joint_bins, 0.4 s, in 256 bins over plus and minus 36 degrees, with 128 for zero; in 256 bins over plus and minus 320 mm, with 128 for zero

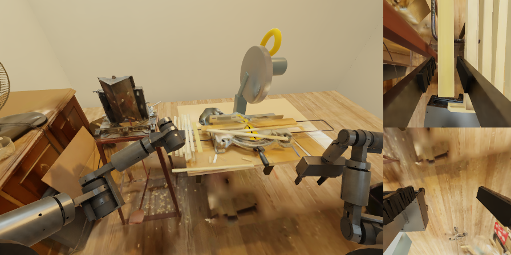R joints 120 -59 -70 -102 9 139 -8, 476 -547 42, 0 -3 -100, -2 -100 3, 96. L joints 34 98 -39 -58 -10 100 -66, 662 121 70, 41 6 -91, 14 -99 0, 33. Torso joints 0. Base. Camera 60 -3 747, 75 1 -66, 1 -100 0

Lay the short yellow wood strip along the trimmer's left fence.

128 128 128 128 128 128 128 255 128 128 128 130 128 127 126 40 128 128 128 128
